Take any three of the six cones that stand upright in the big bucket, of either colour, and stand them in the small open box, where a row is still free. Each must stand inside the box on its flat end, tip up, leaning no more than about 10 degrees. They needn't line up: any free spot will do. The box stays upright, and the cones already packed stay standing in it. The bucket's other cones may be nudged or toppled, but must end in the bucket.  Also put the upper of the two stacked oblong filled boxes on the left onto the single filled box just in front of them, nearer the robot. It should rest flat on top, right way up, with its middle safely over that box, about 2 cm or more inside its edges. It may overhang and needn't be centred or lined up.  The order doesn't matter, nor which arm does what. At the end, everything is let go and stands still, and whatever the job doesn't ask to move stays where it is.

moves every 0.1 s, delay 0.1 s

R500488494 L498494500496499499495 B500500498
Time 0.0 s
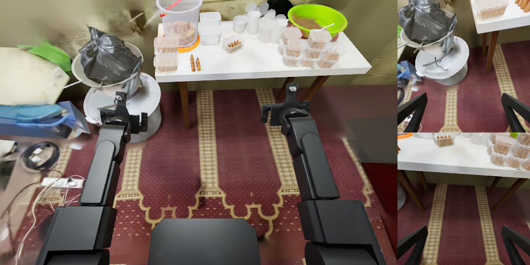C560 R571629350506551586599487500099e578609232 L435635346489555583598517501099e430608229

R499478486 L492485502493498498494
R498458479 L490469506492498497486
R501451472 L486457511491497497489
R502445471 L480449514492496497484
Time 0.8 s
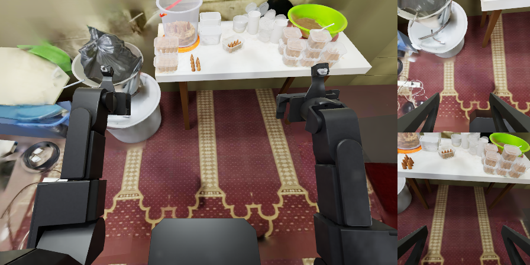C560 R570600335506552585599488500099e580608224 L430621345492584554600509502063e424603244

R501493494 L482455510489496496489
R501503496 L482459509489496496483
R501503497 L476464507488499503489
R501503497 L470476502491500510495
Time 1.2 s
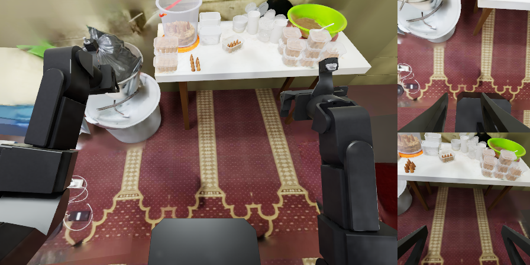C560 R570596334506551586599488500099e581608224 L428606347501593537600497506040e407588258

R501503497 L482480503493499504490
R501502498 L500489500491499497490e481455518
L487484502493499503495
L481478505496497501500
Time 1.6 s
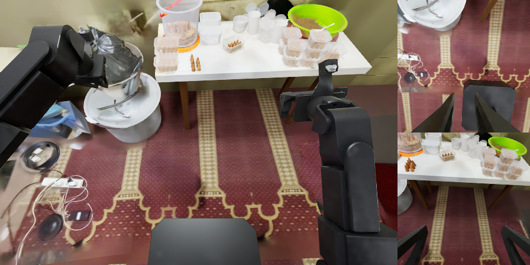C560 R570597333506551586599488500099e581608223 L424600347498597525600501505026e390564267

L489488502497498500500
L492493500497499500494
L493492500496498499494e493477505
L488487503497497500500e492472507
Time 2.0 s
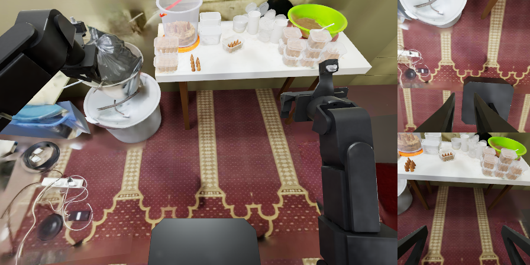C560 R570597333506551586599488500099e581608223 L423596348499598520600499506023e387555270

L487484503498498501500
L489488501497498500500
L493494500
L492495501
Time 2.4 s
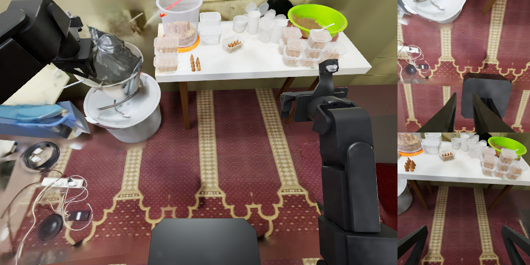C560 R570597333506552586599488500099e581608223 L421593348499599516600499507021e385549273

L492495501
L493496500
L493495500
L495496501
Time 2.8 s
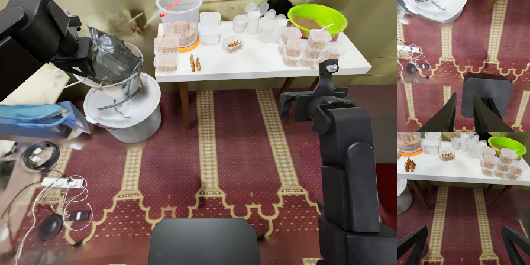C560 R570597333506552585599488500099e581608223 L420593349499599516600500508021e385548273

L498498501
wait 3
B505499499
B510499498
B515498497
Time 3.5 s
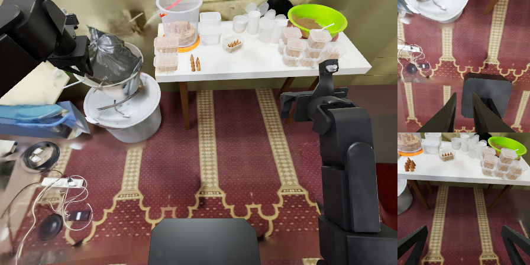C560 R570597333506552585599488500099e581608224 L419592349499599516600500508021e385547273

B519497497
B520496497
B520496497
B520495497
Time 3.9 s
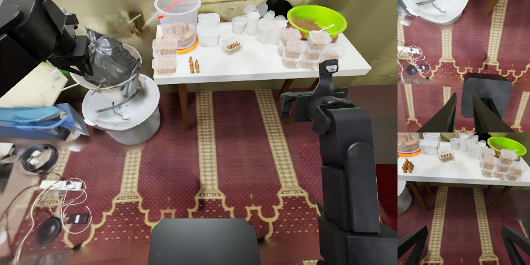C559 R575594337504552586599488503099e589605228 L424589350498599516599500511021e391544272

B520495497
B520495497
B520495497
B520495497
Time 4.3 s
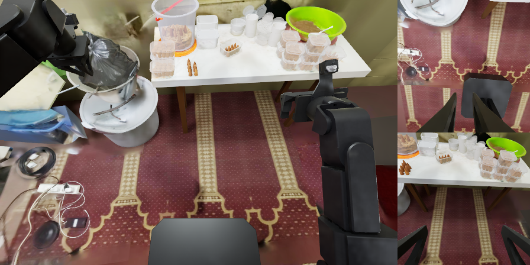C560 R570594334506552585599488500099e580605224 L419589350499599516600500508021e384544274

B520495497
B520496497
B520496497
B520496497
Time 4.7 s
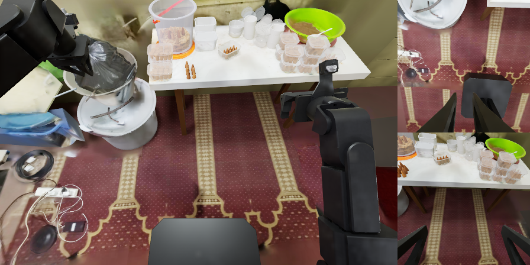C560 R572595335506552585599488500099e583607226 L421590351499599516600500508021e386545275

B520495497
B520495497
B520495497
B520495497
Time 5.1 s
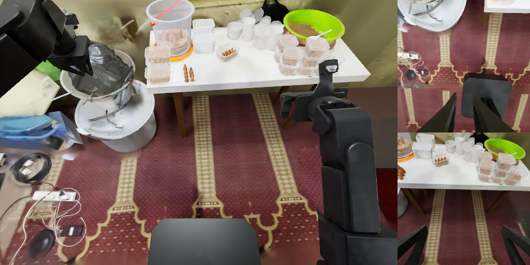C560 R571596335506552585599488500099e582607225 L420591351499599516600500508021e385546275

B520495497
B520495497
B520495497
B520496497
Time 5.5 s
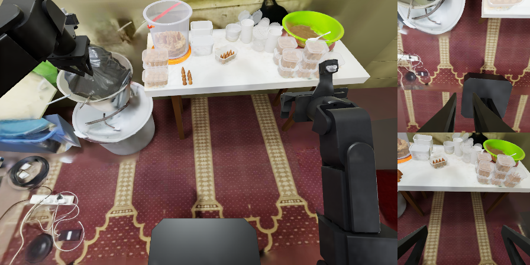C560 R571597333505552585599488501099e583608224 L420592348499599516600500510021e386547271

B520496497
B520496497
B520495497
B521495497
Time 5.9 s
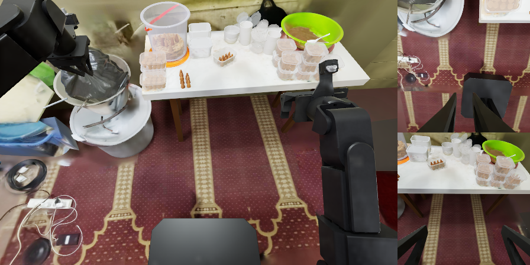C561 R573597336506552585599488500099e584609226 L422592351499599516600500509021e387548275

B521495497
B521495497
B520495497
B520495497
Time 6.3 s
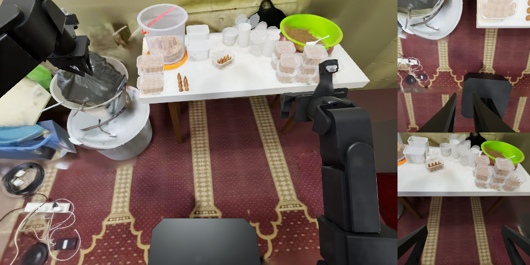C560 R567596334505552585599488501099e579608225 L416591349499599516600500509021e382547272

B520496497
B520496497
B520496497
B520495497
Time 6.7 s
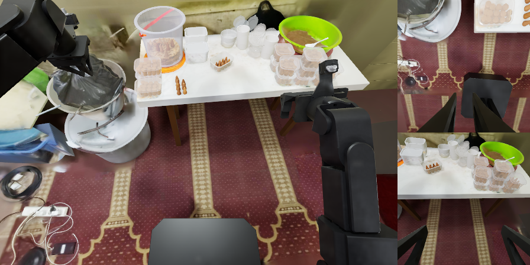C560 R571596335507552585599488499099e581607226 L420591353499599516600500508021e385546277

B520495497
B520495497
B520495497
B520495497
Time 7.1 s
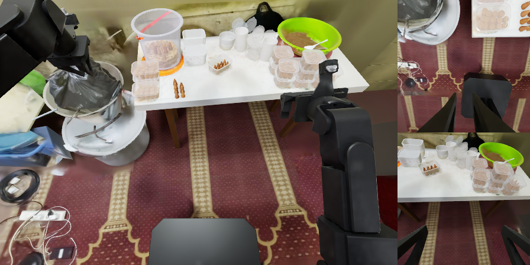C560 R571594334506552585599488500099e582606224 L420589350499599516600500508021e385545274

B520495497
B520496497
B520496497
B520496497
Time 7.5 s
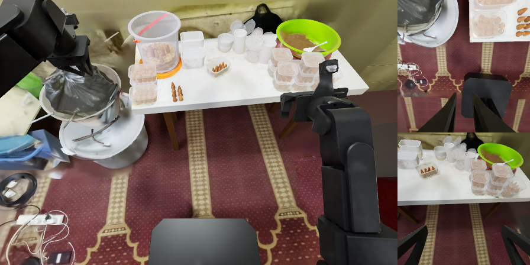C560 R572592335506552585599488500099e582603225 L421587352499599516600500508021e386542276

B520495497
B521495497
B521495497
B521495497
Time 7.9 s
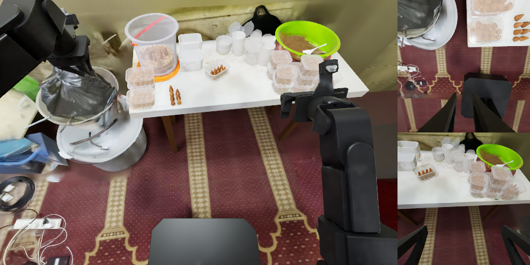C560 R570596337506552585599488500099e580608227 L418591353499599516600500508021e384546276

B520495497
B520495497
B520496497
B520496497
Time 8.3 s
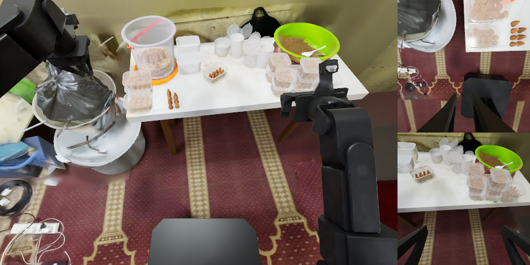C560 R573594337506552585599488500099e583606227 L422589353499599516600500509021e387545276

B520496497
B520495497
B520495497
B520495497
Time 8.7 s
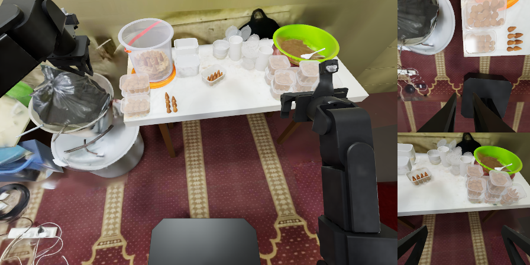C561 R571596334506552585599488501099e582607224 L420591349499599516600500509021e386546273

B520495497
B520495497
B520496497
B520496497
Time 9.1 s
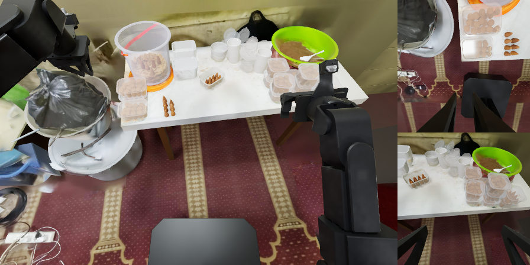C560 R572595336507552585599488500099e581606226 L421590353499599516600500508021e385545277

B521496497
B521495497
B521495497
B520495497
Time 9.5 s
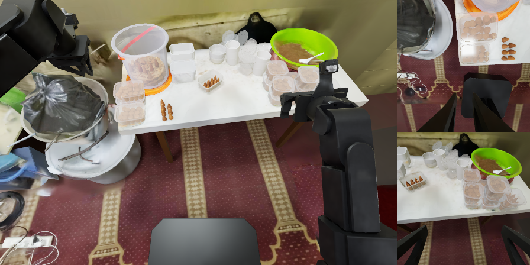C560 R573596338505552585599488501099e584607228 L421591353499599516600500509021e387546276

B520495497
B520495497
B520495497
B520496497
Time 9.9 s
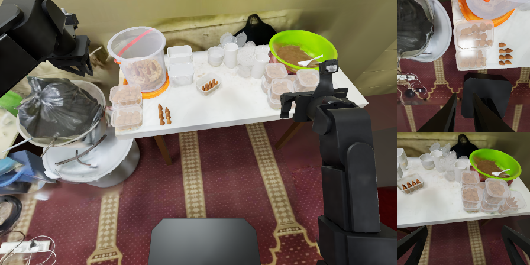C560 R570595334506552585599488500099e581607224 L419590350499599516600500508021e384546274

B520496497
B520496497
B520495497
B520495497
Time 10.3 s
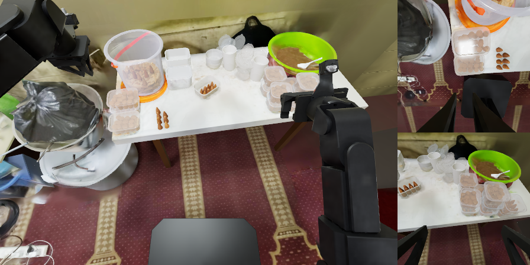C560 R573596336506552585599488500099e583608226 L421591352499599516600500508021e386546276

B520495497
B521495497
B521496497
B521496497
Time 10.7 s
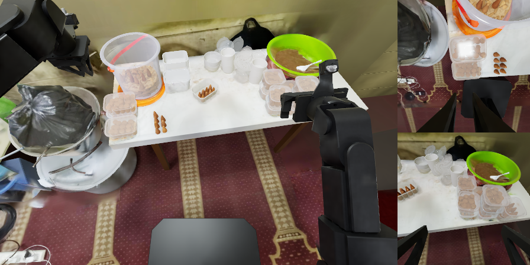C559 R571596332506552585599488500099e581608222 L420591349499599516600500508021e385547273

B520496497
B520495497
B520495497
B520495497
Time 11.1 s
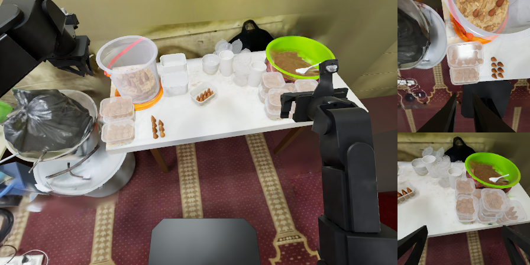C560 R572595337506552585599488501099e583606227 L421590352499599516600500509021e387545276

B520495497
B520495497
B520496497
B520496497
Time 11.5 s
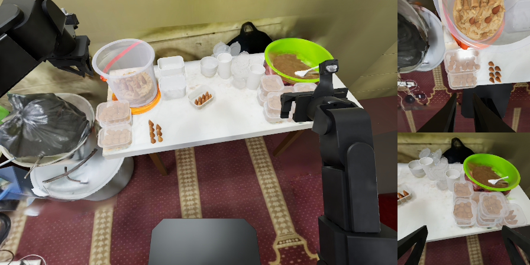C560 R571595335506552585599488500099e581606226 L420590351499599516600500508021e385545275

B520496496
B521495497
B521495497
B521495497
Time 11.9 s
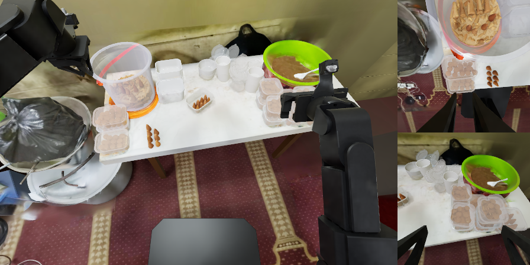C560 R572594335506552585599488500099e582605226 L421589352499599516600500508021e386544275

B520495497
B520495497
B520496497
B520496497
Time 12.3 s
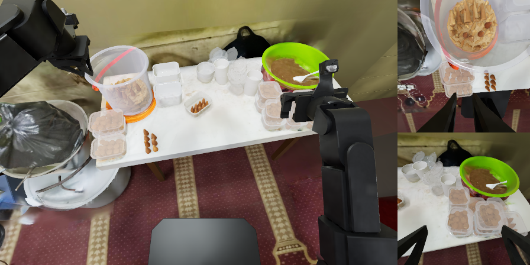C561 R570597338505552585599488502099e582609229 L419592352499599516600500510021e385547275

B520496497
B520496497
B520495497
B520495497
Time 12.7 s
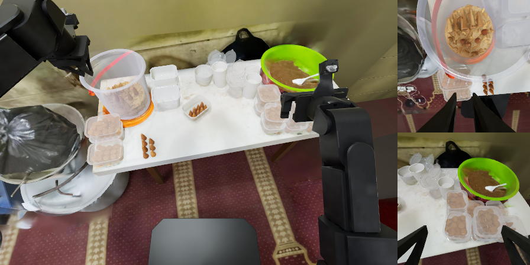C559 R574596336505552585599488501099e585608227 L422591351499599516600500509021e388546275

B521495497
B521495497
B521495497
B520496497
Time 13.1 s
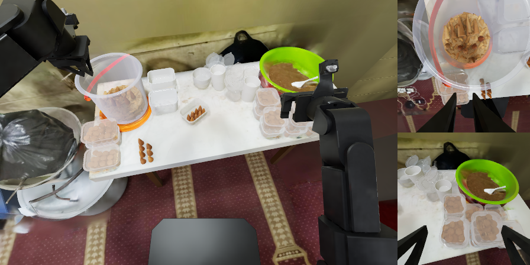C560 R574594334506552585599488500099e584605225 L423589351499599516600500508021e388544275

B520496497
B520496497
B520495497
B520495497
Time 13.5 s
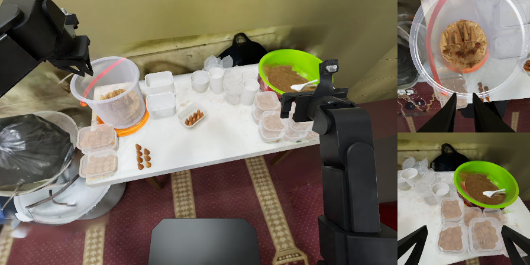C560 R574598333507552585599488500099e584609223 L423593350499599516600500508021e387548274

B520495497
B520495497
B521496497
B516497498
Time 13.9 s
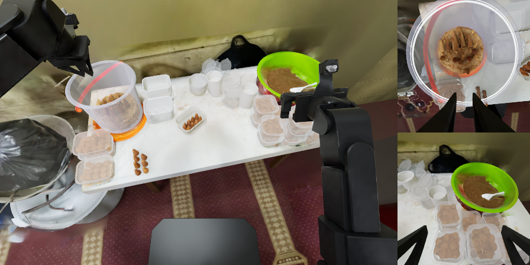C560 R573597336507552585599488499099e582609226 L422592354499599516600500507021e386548278

B511497499
B506498499
hold
hold
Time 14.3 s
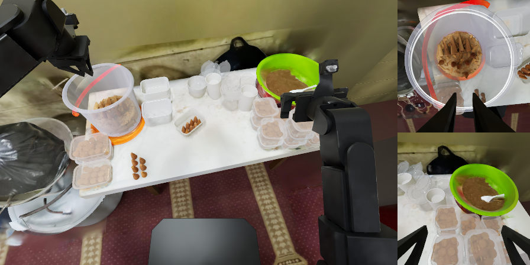C560 R575594331505552585599488501099e586605222 L424589346499599516600500509021e389544270

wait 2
L501510500499496500500
L502521499497491499500
L504533499496489499500
L509543498494488499500e513509512
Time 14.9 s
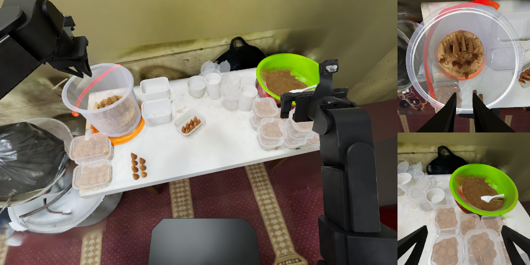C560 R575594331505552585599488501099e586605222 L422591346498599515598499519021e390545270

L508537497494491499500e510502512
L504532498495491500500
L505526505498487498500
L509528502497490498500
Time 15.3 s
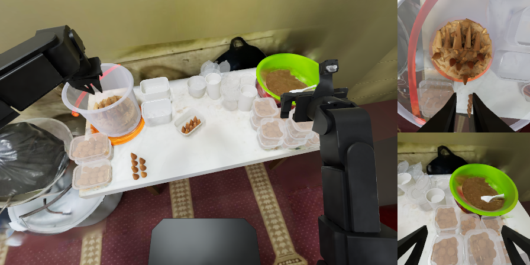C560 R575594331505552585599488501099e586605222 L423606345496600508594501535021e394548274

L509531498495491498500e513506511
L506529496495491498500e511503510
L500522499496493501500
L506512505499494499500
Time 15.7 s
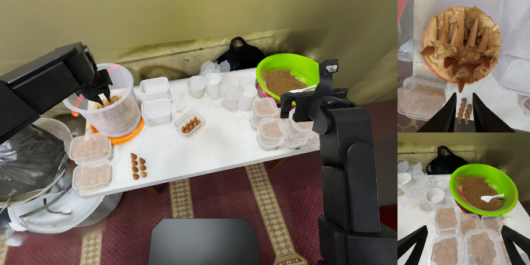C560 R575594331505552585599488501099e586605222 L424618344498600501588501548021e398551277

L507509503499496498500
L506508502499497498500
L505509501e504498505
L506511499499498499500e504498505
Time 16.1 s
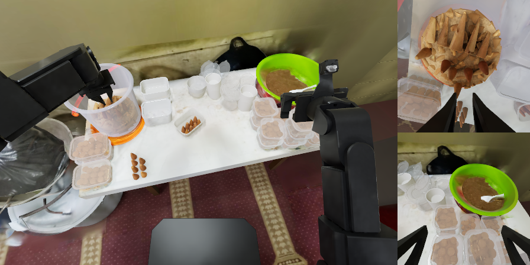C560 R575594331505552585599488501099e586605222 L425620346500600501585500553021e401552279

L502508500
L503504505501499500500
L506505504500498499500
L507505503
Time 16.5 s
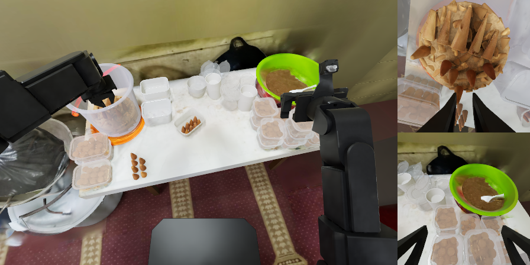C560 R575594331505552585599488501099e586605222 L424624344498600499583502555021e402553280

L507503502
L506501501
L506501501
L506500501
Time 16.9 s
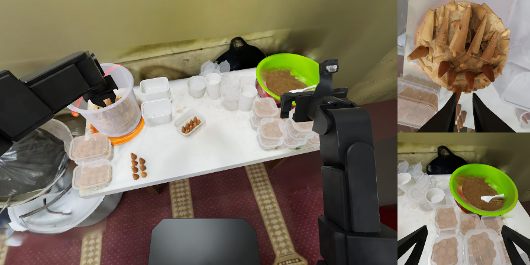C560 R575594331505552585599488501099e586605222 L425625345498600499583502556021e402553280

L506500502
L505501501
L504501500
hold
hold
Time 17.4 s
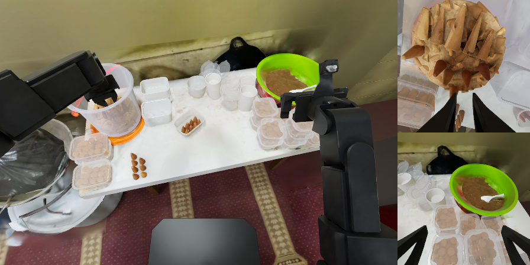C560 R575594331505552585599488501099e586605222 L426625345499600499583501556021e403554281

hold
L501507501500495500500
L502513502500489500500
L504519500499490500500
L503523496498494500500
L499518495498496500500
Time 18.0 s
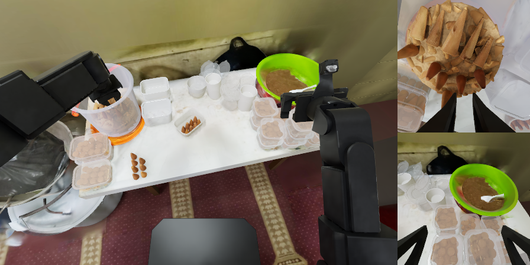C560 R575594331505552585599488501099e586605222 L427628348499600501576500564021e406556282

L497512495
L498507497499499500495
L499506496499500500495
L500506496499500500492
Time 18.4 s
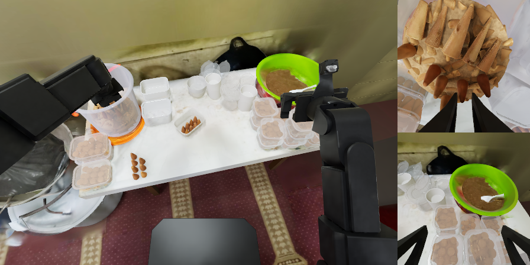C560 R575594331505552585599488501099e586605222 L427631347499600501574500567017e408558282

L500505496499500500493
L500505496499500500494
L500505496499500500495
L500504497499500500495
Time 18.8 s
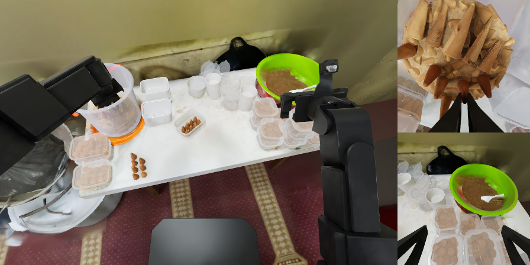C560 R575594331505552585599488501099e586605222 L427631347499600500574501567007e408558282

L500504497499500500495
L500504497499500500495
L500504497499500500495
L498491500499500500506
L496477504
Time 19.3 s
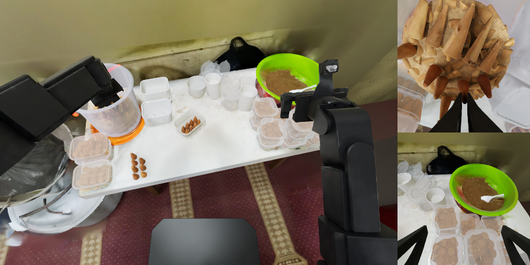C560 R575594331505552585599488501099e586605222 L427631347500600500574500567006e407558282

L495456506
L494438509504501502500
L493425514507502502500
L495425511506502502500
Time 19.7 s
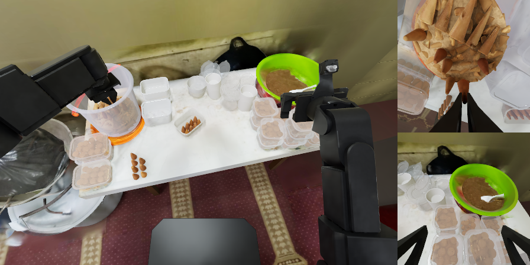C560 R575594331505552585599488501099e586605222 L428619345502600495573502568006e405551283

L507435509505504502500
L514442509505505503500
L517458507505512502500e498460510
L514470507505518502500e497465506
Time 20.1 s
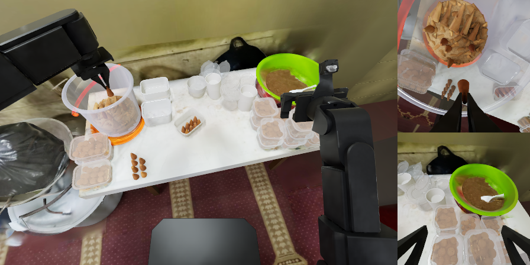C560 R575594331505552585599488501099e586605222 L433600346502600496577501564006e402539286

L509476504504518503500
L509481504504517502500
L514484504503518502500
L516483507504518502500e505475508
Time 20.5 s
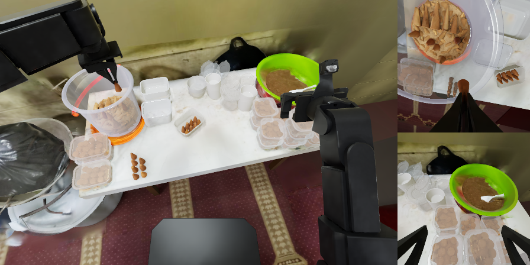C560 R575594331505552585599488501099e586605222 L441596346501600497591500542006e402531288

L520484508504518501500e507473510
L523484508504518502500
L527490506503518501500
L528494505503520501500
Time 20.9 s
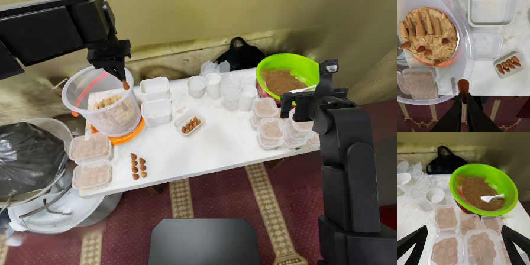C560 R575594331505552585599488501099e586605222 L449595346501600497598500518006e405526291

L525494507504519501500e513484511
L523493507504518501500e514482511
L523494508503518502500
L523498508503518501500
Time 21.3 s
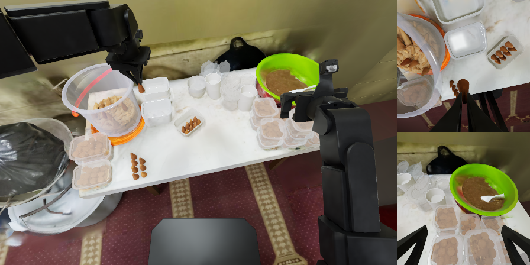C560 R575594331505552585599488501099e586605222 L460597346501600497600499491006e411524295

L523503508503518501500
L521506509504517502500
L522511508503517502500e521496512
L523515506502517501500e523498512
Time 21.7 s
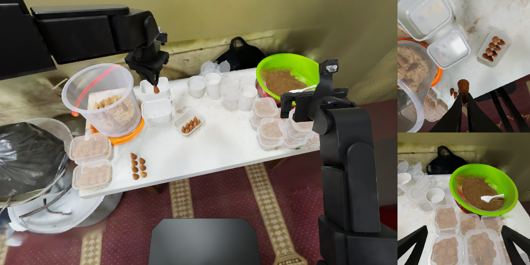C560 R575594331505552585599488501099e586605222 L471601348501600499593499464006e417524299

L521517506501517502500
L520517508502516501500
L520522508503516502500
L519526504501516502500
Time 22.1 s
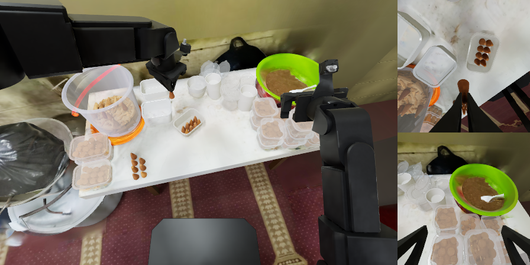C560 R575594331505552585599488501099e586605222 L482609348501600499580498440006e427527304

L519525505501517502500
L518523509502516502500
L508512508502508502500
L503513508502505502500
